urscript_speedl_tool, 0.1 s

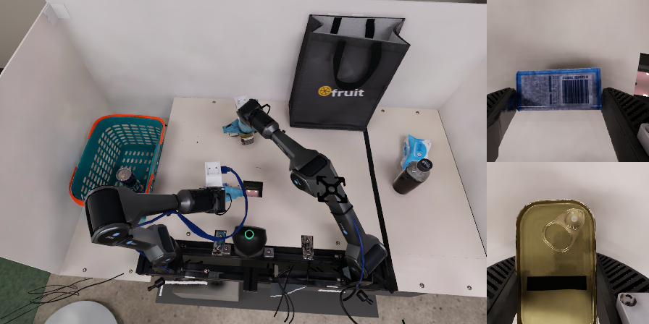R 10 908 652, -6 92 38, 97 -3 23, 53. L -87 902 400, -7 88 47, 100 3 9, 79. Camera 1093, 0 87 50, 100 0 0

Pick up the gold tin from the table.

speedl(in_tool([-0.011, -0.002, 0.031, 0.00, 0.04, 0.00]), a=5) # right
rq_move(222) # right
speedl(in_tool([-0.019, 0.006, 0.039, 0.00, 0.00, 0.00]), a=5) # left
rq_move(155) # left
